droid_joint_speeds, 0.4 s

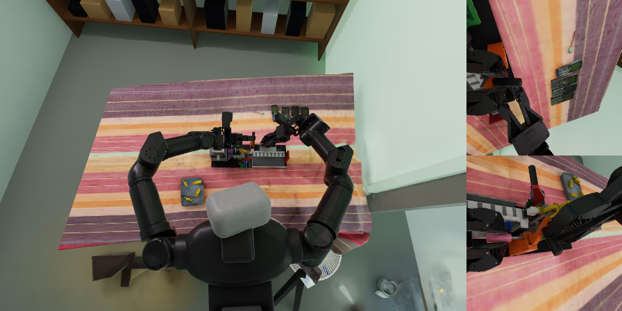R joints 111 -142 -84 -51 -51 -1 68, 493 -168 97, -13 72 -68, 97 -7 -25, 14. L joints 88 158 58 -83 143 10 1, 509 -111 159, 25 -73 -64, -35 -69 64, 15. Camera 66 0 1286, 30 0 -96, -5 -100 -2

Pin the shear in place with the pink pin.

[0.00, -0.01, 0.00, -0.01, 0.00, 0.01, -0.01, 1.00, 0.00, 0.00, 0.00, 0.00, 0.00, 0.00, 0.00, 1.00]
